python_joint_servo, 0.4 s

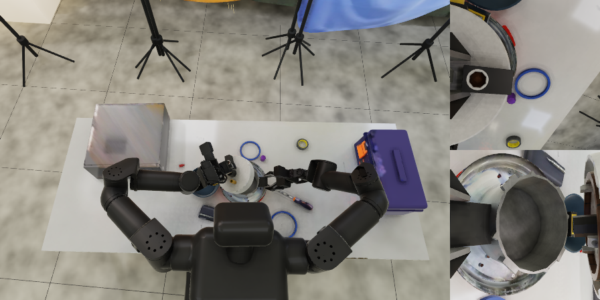R joints -88 -52 142 -94 -51 -17 21, 351 -162 104, 3 70 -71, 100 -4 0, 52. L joints -77 49 -106 -133 144 -26 50, 375 26 231, 37 -40 -84, 28 -81 51, 34. Camera -19 35 1404, 38 1 -92, 3 -100 0
right.servo_j([-1.536, -0.916, 2.477, -1.637, -0.887, -0.288, 0.360])
right.gripper.move(0.052)
left.servo_j([-1.342, 0.864, -1.858, -2.317, 2.515, -0.449, 0.880])
left.gripper.move(0.034)

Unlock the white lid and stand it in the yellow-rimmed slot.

right.gripper.move(0.011)
left.servo_j([-1.299, 1.123, -1.834, -2.282, 2.570, -0.159, 0.447])
left.gripper.move(0.000)
